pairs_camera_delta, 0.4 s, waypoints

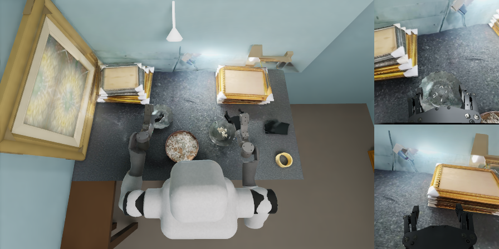R 270 -75 1121, -14 -82 55, 99 -16 2, 72. L -190 -72 1119, 10 -61 79, 99 13 -3, 72. Camera 1259, -1 -31 -95

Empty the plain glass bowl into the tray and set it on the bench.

R: position x=+6 y=+15 z=-2 rotation rx=+0.2 ry=+4.4 rz=-10.9 | L: position x=-7 y=+15 z=-2 rotation rx=+1.5 ry=-2.7 rz=+11.8
